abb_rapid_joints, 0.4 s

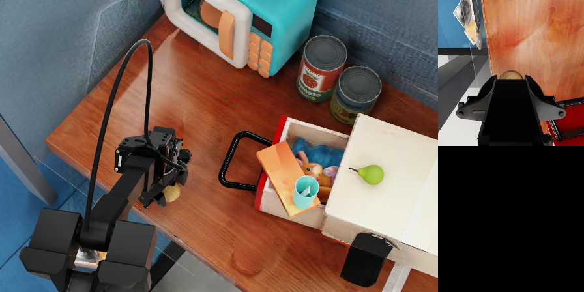R joints 30 8 39 0 43 -61, 222 125 65, 0 0 -100, 100 0 0, 36. Camera 28 -131 915, 32 26 -91, 63 -77 0
MoveAbsJ [29.6,8.3,38.9,0.2,42.7,-60.5], vmax, fine, tool0;
g_MoveTo 36.3;

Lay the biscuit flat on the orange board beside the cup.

MoveAbsJ [29.6,8.0,38.0,0.1,44.1,-60.5], vmax, fine, tool0;
g_MoveTo 29.4;
